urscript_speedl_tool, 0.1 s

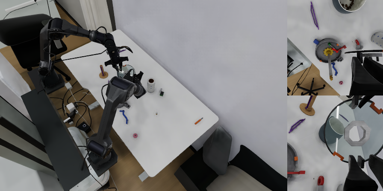R -66 923 746, -20 49 85, 61 -61 50, 28. L -150 876 771, 16 98 -6, 97 -15 19, 13. Camera 1095, 0 84 55, 100 0 0

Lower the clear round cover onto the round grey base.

speedl(in_tool([0.000, 0.000, 0.000, 0.06, -0.03, -0.04]), a=5) # right
rq_move(255) # right
speedl(in_tool([0.000, 0.000, 0.000, 0.00, 0.00, 0.00]), a=5) # left
rq_move(255) # left
